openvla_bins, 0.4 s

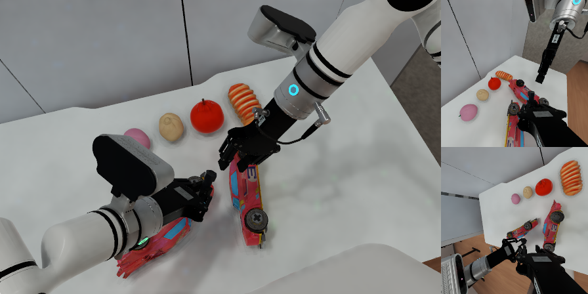R 22 25 544, -51 59 62, 82 13 56, 32. L -30 72 578, 50 -13 86, 77 52 -37, 14. Camera 748, 0 -45 -89

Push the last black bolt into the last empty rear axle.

128 128 128 128 128 128 136 137 127 124 140 129 141 0
